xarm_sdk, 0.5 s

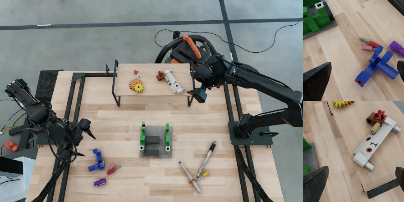R 156 -179 257, 24 63 -74, 92 -39 -4, 80. L -102 293 170, -29 -62 -73, -89 46 -3, 80. Camera -295 -10 1042, 43 2 -90, 0 -100 -2
right.set_servo_cartesian([156.3, -179.5, 256.5, -177.2, -42.5, 65.0])
right.set_gripper_position(850)
left.set_servo_cartesian([-102.3, 293.1, 170.4, -177.3, -43.1, -119.3])
left.set_gripper_position(850)

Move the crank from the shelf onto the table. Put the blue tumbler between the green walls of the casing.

right.set_servo_cartesian([187.2, -172.2, 273.2, -178.7, -34.0, 60.4])
left.set_servo_cartesian([-124.2, 307.5, 150.0, -178.6, -34.6, -124.8])
